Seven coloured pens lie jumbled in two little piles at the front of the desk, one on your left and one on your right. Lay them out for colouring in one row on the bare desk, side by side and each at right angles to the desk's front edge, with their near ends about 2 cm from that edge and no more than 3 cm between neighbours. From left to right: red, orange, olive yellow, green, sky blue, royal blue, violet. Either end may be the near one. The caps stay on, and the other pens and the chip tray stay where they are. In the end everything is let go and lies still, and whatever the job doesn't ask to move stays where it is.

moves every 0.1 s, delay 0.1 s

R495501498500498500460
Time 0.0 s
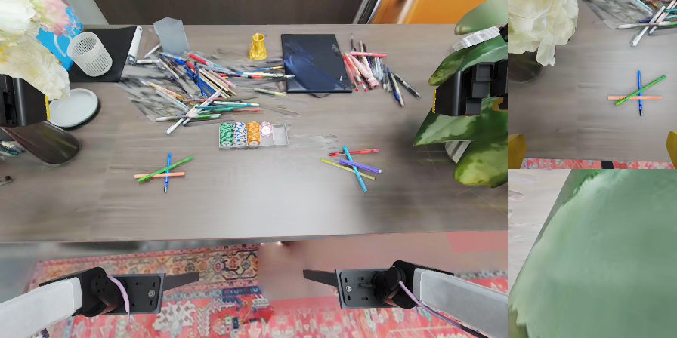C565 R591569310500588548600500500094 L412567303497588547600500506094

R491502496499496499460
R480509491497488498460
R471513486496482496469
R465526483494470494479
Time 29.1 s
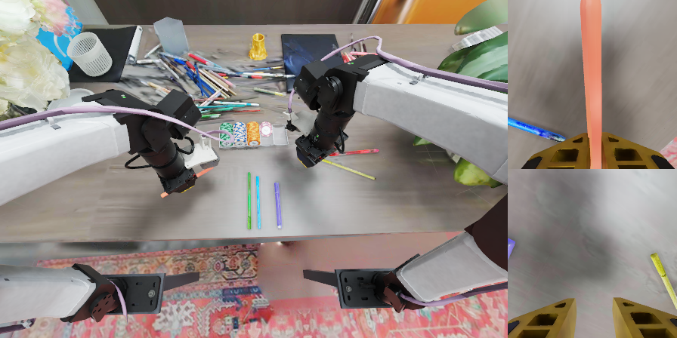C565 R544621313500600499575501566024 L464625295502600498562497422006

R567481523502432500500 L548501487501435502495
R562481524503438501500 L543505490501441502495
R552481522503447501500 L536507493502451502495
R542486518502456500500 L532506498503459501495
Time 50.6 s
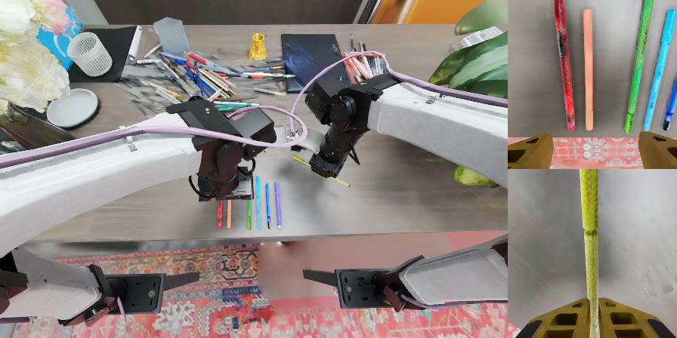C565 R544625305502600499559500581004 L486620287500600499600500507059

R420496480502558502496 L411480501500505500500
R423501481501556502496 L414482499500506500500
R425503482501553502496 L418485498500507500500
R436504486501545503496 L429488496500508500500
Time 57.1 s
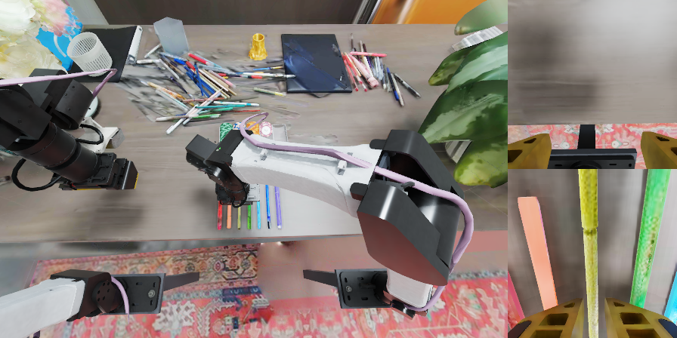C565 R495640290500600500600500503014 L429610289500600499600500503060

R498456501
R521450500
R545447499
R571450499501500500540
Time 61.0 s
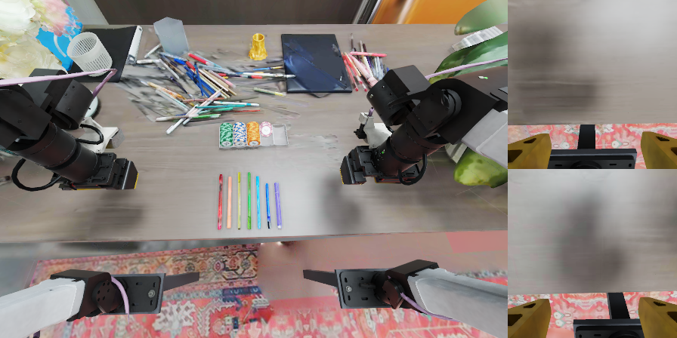C565 R564609293500600501600500503058 L429610289500600499600500503060

done
